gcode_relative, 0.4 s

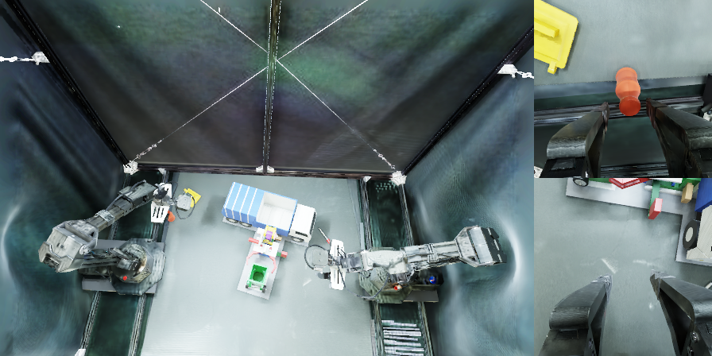R -6 -191 161, 7 50 -87, 100 -8 3, 36. L 203 380 76, 0 -3 -100, -100 4 0, 37. Camera -218 11 1257, 44 -2 -90, 3 -100 3

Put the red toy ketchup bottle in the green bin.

T1 G91 G1 X0.0 Y0.0 Z0.0 A0.0 B0.0 C0.0 S34.9
T2 G91 G1 X1.0 Y0.5 Z0.3 A0.1 B0.1 C0.3 S32.5
